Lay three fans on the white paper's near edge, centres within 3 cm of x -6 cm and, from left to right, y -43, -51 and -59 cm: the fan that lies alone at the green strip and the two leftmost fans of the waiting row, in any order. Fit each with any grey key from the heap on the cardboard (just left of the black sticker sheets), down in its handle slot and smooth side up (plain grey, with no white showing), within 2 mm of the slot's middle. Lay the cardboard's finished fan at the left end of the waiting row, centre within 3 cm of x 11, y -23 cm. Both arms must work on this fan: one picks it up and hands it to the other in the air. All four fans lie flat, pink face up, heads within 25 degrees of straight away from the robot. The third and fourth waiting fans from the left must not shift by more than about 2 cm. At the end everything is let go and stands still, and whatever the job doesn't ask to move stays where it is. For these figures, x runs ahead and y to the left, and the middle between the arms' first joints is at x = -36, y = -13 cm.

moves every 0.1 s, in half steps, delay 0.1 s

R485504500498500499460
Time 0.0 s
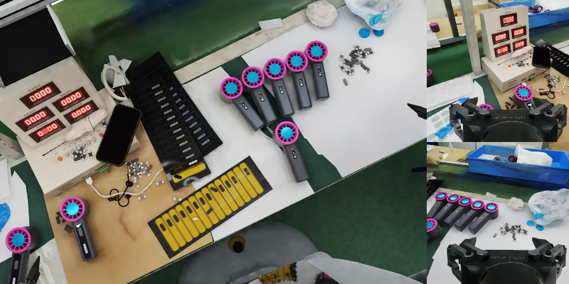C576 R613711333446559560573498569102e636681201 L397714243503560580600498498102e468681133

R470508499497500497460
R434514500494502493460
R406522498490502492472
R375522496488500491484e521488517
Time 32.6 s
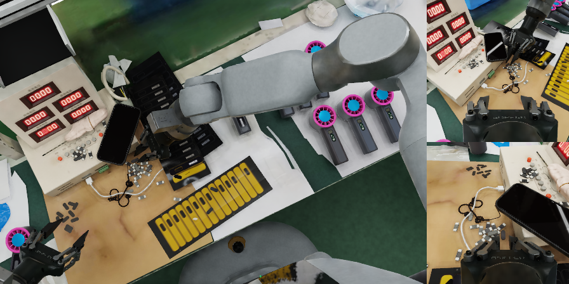C576 R449753300441576474459500591017e566644320 L423721257528574562592499460061e407586164

R500502500500500500491
R500502500500500500494
hold
hold
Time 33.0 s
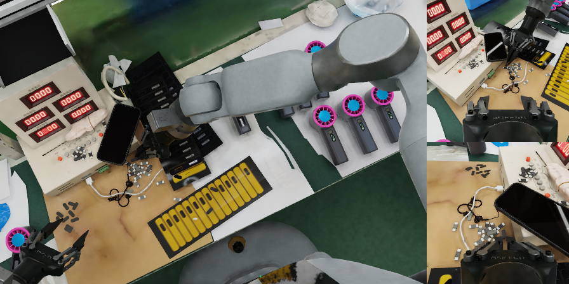C576 R448753300441576474459500591008e566644320 L423721257528574562592499460061e407586164

hold
hold
R509490504
R519478507
R543450517500504500500
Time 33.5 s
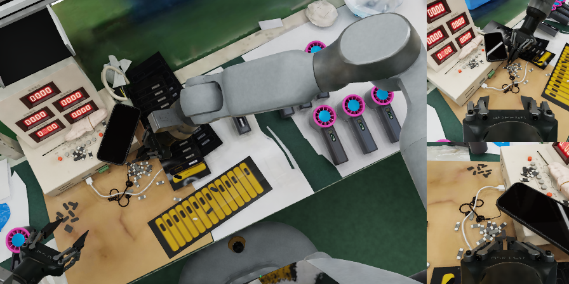C576 R451752300442577473459501591008e571643320 L423721257528574562592499460061e407586164

R564428523500508500500e595468516
R594432513501530498500e639484507
R613446497501548496500
R630460469498552495500
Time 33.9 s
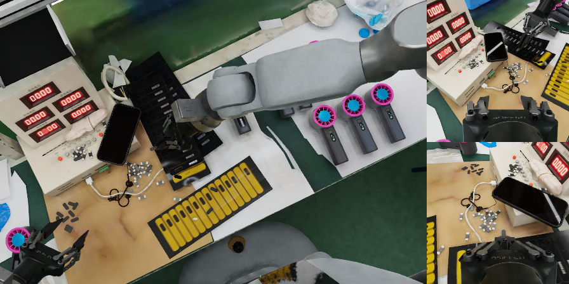C576 R466742305440579484475500597008e588640322 L423721257528574562592499460061e407586164

R631466467499554497500
R631474472499552497500
R632478476498548499500
R631480489499544502500
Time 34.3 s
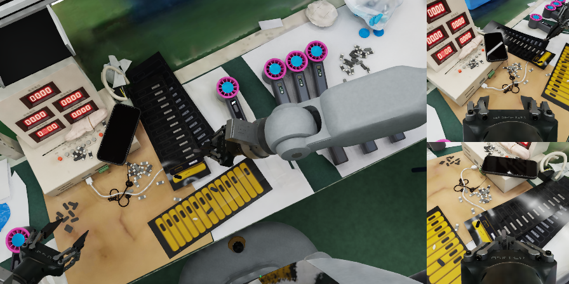C576 R493738302442581509514499599008e617641314 L423721257528574562592499460061e407586164

R634486497501542503500
R637492502501540503500
R638496504501538503500
R638498511503536503500
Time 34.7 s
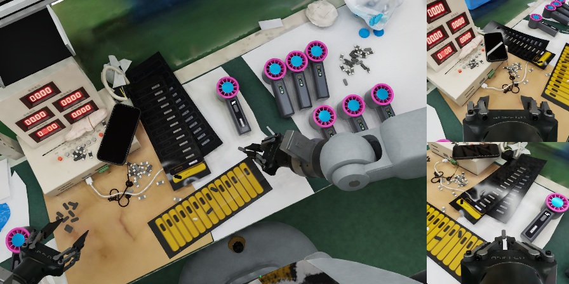C576 R520736302445579527542498591008e641639298 L423721257528574562592499460061e407586164

R638498511502536505500e600458380
R639500511502536505500e587450377
R641500514503538503500
R640500516503536503500
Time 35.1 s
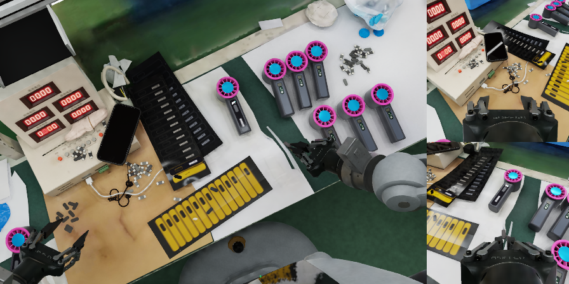C576 R547735305451576542563498577008e659629276 L423721257528574562592499460061e407586164

R641500514503536503500
R644502517503538503500
R644502517503536503500
R645502518504536501500
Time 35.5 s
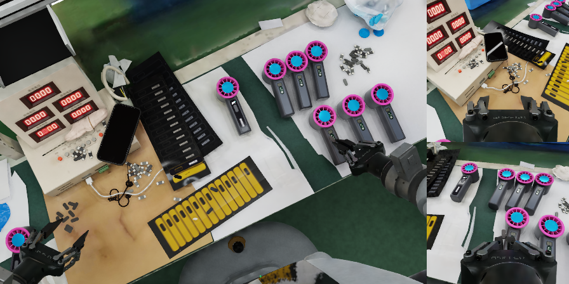C576 R574735308460574555581500559008e666616259 L423721257528574562592499460061e407586164

R647502519504536501500e499440465
R622512535504528501500e495460490
R603522551503518499500
R564516551503508499500
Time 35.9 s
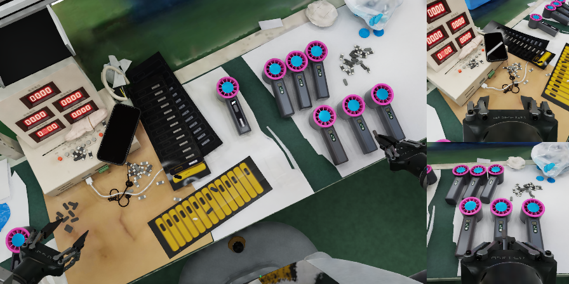C576 R599737312471572563591501540008e667606252 L423721257528574562592499460061e407586164

R540510546
R515502527
R505498515
R497496507
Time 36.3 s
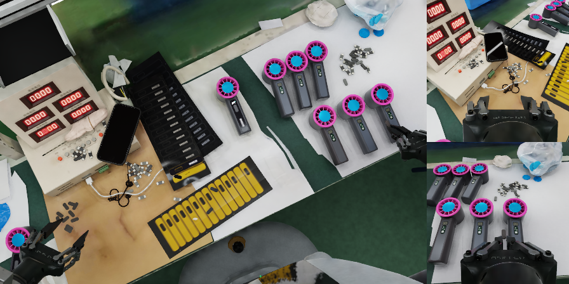C576 R607739318473572564592500538008e667607252 L423721257528574562592499460061e407586164

R497496507
R497496507
R498496506
R499498504
hold
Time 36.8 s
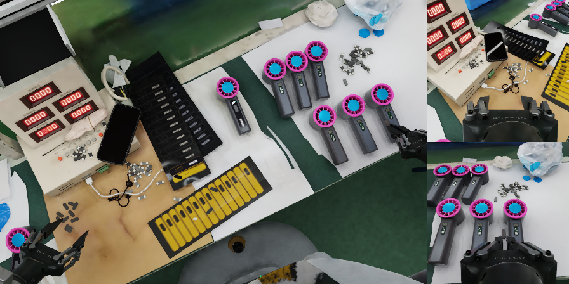C576 R606739319473572564592500538008e667607252 L423721257528574562592499460061e407586164

hold
hold
R507504509
R511508515
R520516525500502500500
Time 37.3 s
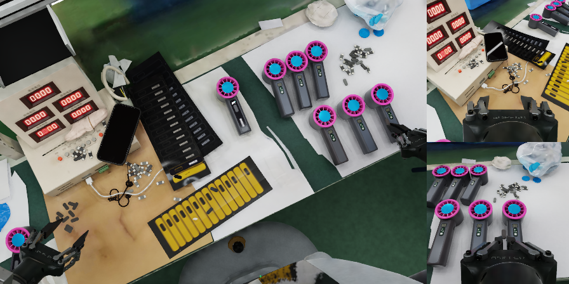C576 R607740320473572565592500538008e667608252 L423721257528574562592499460061e407586164

R526522532
R521520528
R516514519500502500500
R506508507
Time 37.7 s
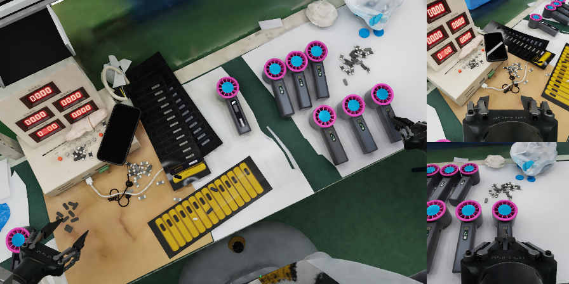C576 R611743325474572565593500537008e667610254 L423721257528574562592499460061e407586164

hold
hold
hold
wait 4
R500500500500500500508
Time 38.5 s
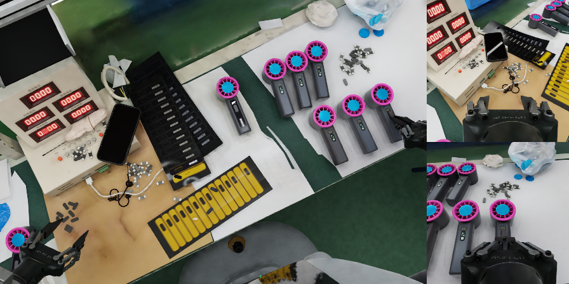C576 R612744326474572565593500536008e667610255 L423721257528574562592499460061e407586164

R500500500500500500508
R500500500500500500507
hold
hold
